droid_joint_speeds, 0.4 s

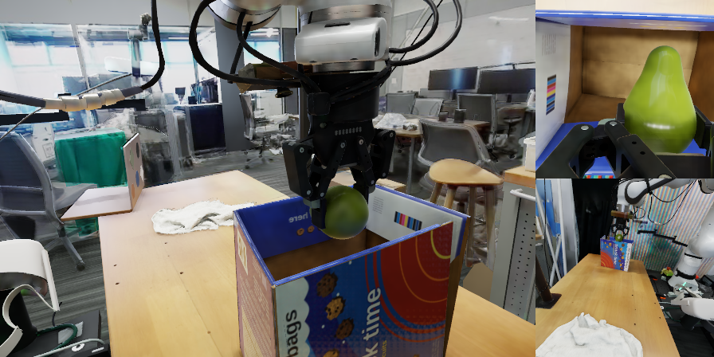R joints -15 1 3 -118 2 119 75, 542 -108 235, 0 0 -100, 100 4 0, 60. Camera 329 -391 393, 37 88 -30, 91 -41 -5

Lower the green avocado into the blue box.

[0.00, 0.17, 0.00, -0.16, 0.00, 0.33, 0.00, 0.77]
